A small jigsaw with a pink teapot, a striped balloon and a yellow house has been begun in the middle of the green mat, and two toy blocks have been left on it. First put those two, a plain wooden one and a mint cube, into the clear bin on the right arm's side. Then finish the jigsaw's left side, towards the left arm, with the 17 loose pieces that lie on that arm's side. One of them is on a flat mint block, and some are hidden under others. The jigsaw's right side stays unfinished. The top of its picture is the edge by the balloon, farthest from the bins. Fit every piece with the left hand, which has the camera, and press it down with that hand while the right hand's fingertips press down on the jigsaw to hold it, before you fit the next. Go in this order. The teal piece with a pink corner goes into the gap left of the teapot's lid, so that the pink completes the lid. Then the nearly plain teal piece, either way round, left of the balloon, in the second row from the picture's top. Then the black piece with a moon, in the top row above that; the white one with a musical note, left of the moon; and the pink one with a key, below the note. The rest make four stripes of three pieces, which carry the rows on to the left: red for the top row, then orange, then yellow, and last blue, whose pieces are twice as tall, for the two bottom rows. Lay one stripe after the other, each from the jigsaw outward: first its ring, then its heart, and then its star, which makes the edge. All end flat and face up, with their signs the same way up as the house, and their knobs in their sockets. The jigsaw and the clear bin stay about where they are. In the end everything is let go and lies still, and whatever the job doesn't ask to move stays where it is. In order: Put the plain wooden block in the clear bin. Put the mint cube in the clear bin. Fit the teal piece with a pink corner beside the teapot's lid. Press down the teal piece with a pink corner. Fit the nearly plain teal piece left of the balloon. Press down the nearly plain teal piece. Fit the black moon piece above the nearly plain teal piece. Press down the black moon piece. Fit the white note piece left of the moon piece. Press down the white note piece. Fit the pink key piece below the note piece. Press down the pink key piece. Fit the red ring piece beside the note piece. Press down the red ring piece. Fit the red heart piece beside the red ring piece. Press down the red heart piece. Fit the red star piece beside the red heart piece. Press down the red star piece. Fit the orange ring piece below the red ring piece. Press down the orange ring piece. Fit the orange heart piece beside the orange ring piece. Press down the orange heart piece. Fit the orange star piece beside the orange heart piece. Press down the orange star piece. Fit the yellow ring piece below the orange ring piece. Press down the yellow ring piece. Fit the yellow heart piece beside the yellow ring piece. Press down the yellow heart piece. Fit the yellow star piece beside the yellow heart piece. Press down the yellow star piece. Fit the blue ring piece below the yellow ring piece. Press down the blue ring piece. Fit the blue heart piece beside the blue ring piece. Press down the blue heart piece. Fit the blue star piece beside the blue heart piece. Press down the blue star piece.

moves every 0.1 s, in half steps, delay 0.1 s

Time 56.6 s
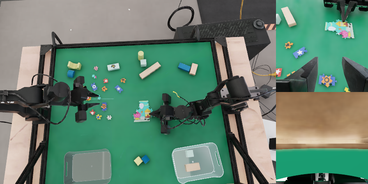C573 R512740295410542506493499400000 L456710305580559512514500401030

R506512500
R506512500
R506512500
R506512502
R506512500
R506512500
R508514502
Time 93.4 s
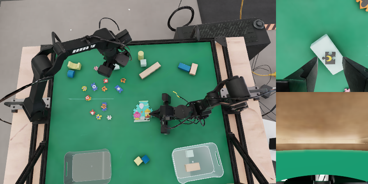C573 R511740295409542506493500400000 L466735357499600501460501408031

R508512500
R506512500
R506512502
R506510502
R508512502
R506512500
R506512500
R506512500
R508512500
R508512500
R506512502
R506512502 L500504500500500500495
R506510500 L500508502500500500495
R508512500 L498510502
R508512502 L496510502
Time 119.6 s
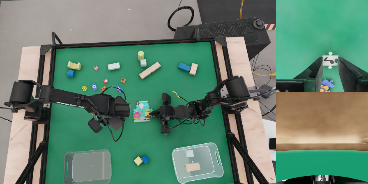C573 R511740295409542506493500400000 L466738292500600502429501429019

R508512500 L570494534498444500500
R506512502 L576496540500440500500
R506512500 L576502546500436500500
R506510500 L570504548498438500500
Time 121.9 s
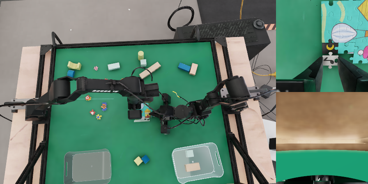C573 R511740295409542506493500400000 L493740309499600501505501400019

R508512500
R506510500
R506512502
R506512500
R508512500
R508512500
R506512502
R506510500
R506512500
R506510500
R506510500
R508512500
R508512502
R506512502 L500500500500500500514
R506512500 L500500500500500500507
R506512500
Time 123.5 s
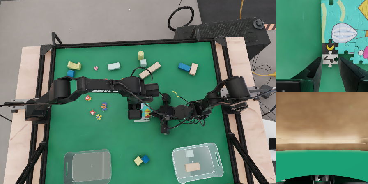C573 R511740295409542506493500400000 L493741309499600501505501400025

R506512502
R508512500
R508512502
R506512500
R506510500 L500498500
R506512500 L500494500
R506512500 L504494500500500500474
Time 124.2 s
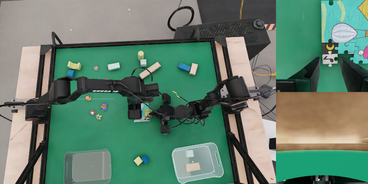C573 R511740295409542506493500400000 L493740309499600501505501400026

R506512502 L504498502500500500474
R508512500 L502504502500500500486
R508512502 L498508500
R508512500 L498510500
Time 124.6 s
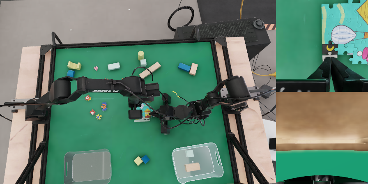C573 R511740295409542506493500400000 L494740309499600501505501400000

R506510500 L496510500
R506510500 L496510500
R506512502 L496510500
R506512502 L496512500
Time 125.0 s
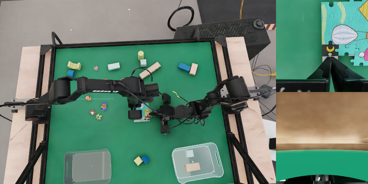C573 R511740295409542506493500400000 L494741309500600501505501400000

R506512500 L496510500
R508512500 L496510500
R508512500 L496510500
R506512502 L496510500
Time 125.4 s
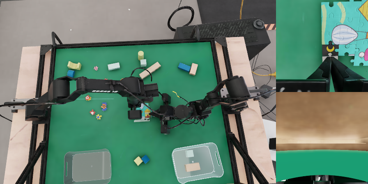C573 R511740295409542506493500400000 L494741309500600501505501400000

R506512500 L496508500
R506510500 L496508500
R508512500 L496510500
R508512500 L496508500
R506510502 L496508500
R506512502 L496508500
R506512500 L498500500
R506510500 L502488500
R508512500 L500478500498484502537
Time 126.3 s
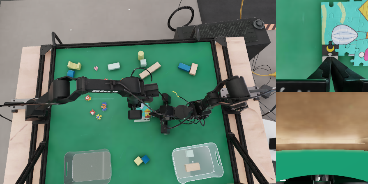C573 R511740295409542506493500400000 L494741309500600501505501400000

R508512502 L496472500498468502537
R506510502 L496482500498428500528
R506510502 L496494500498398500508
R506512500 L498500500498384502500
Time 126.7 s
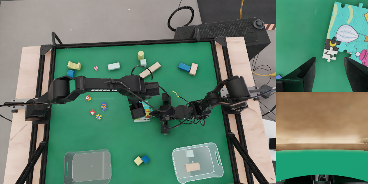C573 R511740295409542506493500400000 L493737309499600501537501407036

R506510500 L498502500498386502500
R506510500 L500500500498386500500
R506512502 L500500500496386500500
R506510498 L500500500496386500500
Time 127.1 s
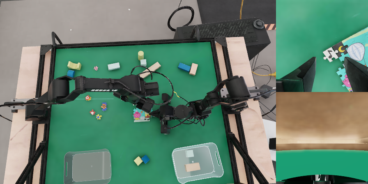C573 R511740295409542506493500400000 L493737309498600500593501463036

R506512502 L500500500496386500500
R508512500 L498502502498430502500
R508512500 L498502502500478502500
R506510500
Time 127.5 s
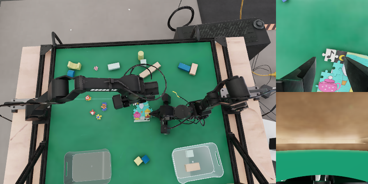C573 R511740295409542506493500400000 L493737309499600499597501524036

R506510502
R506512502
R508512498
R508512500
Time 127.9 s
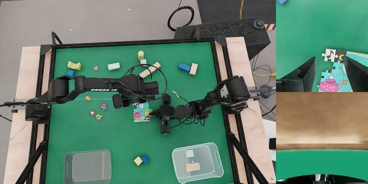C573 R511740295409542506493500400000 L494737309499600499598501522036

R506512500
R506512500
R506510502 L498498506500494500500
R508512500 L489498523500482500500
R508512500 L475498549500466500500
R506510500 L462496570498450500500
R506512500 L451496585500436500500
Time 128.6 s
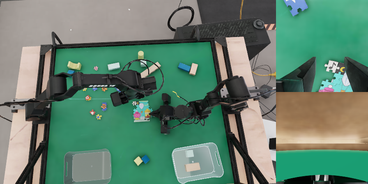C573 R511740295409542506493500400000 L490737315499600499593501537036

R506512502 L437496595500424500500
R506512500 L423496598498416500500
R508512500 L413498597498412500500
R506512500 L405500593500410500500
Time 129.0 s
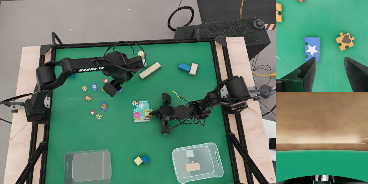C573 R511740295409542506493500400000 L477736334499600499560501580036

R506512502 L399500583500410500500
R506510502 L400502569500414498500
R508512500 L405502557498420498500
R506512500 L416502543498430500500
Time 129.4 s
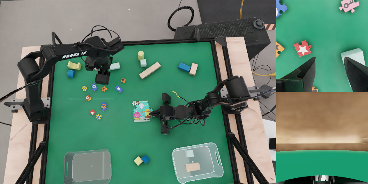C573 R511740295409542506493500400000 L457736350500600500503500600036

R506512500 L428502532500442500500
R508512500 L445504521500456500500
R508512500 L467504510500474498500
R508512500 L488500503500490500500
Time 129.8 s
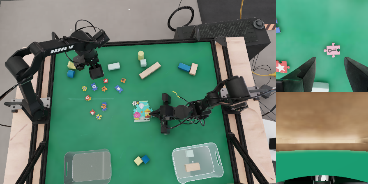C573 R511740295409542506493500400000 L444736356500600499467501594036

R506510500
R506512502
R506512502
R506510500
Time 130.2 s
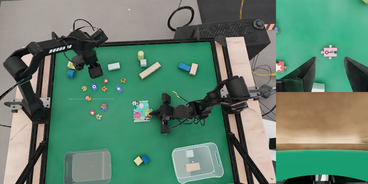C573 R511740295409542506493500400000 L443736356501600500464500593036

R508512500
R506512500
R506510500
R506512502
R506510500 L500506500
R506512500 L498510500
R506512500 L500512500
R508512500 L500510500
R508512500 L500510500
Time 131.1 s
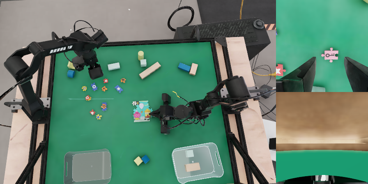C573 R511740295409542506493500400000 L443738356500600500464501593036

R506512502 L498510500
R506512502 L500510500
R506510502 L500510500
R508512500 L500510500
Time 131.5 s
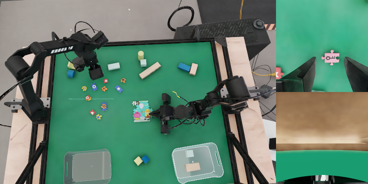C573 R511740295409542506493500400000 L443740356500600500464501593036

R508512500 L500510500
R506512500 L500510500
R506512502 L500510500
R506510500 L500506500
